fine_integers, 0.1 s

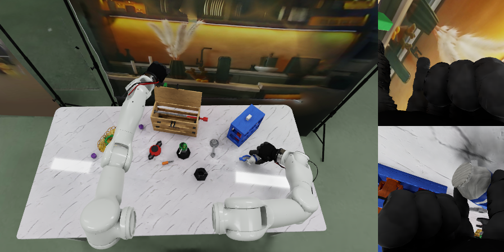R 384 -452 42, -20 45 -87, -91 -41 0, 41, tips -8 -119 195, -3 -182 197, 10 -130 121, 20 -128 110, 29 -125 98. L 754 65 340, 34 -3 -94, 89 -32 33, 48, tips -54 126 184, -49 194 185, -16 137 116, -2 136 108, 9 134 100. Camera -108 -41 1298, 50 -2 -87, -4 -100 0
38402,-45207,4211,-23475,15206,6190,4054,-782,-11902,19497,-333,-18200,19671,1009,-12976,12113,2015,-12765,11036,2883,-12496,9794,75376,6500,33956,23477,16804,3873,4800,-5391,12552,18390,-4866,19375,18507,-1607,13653,11624,-193,13617,10799,948,13393,10014

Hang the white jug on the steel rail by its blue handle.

38316,-45153,5712,-23517,15144,6212,0,-783,-11904,19497,-339,-18208,19674,1009,-12976,12112,2014,-12765,11034,2882,-12496,9793,75375,6490,33960,23474,16817,3858,5020,-5308,12621,18394,-4842,19351,18505,-1606,13653,11625,-192,13617,10801,947,13393,10013
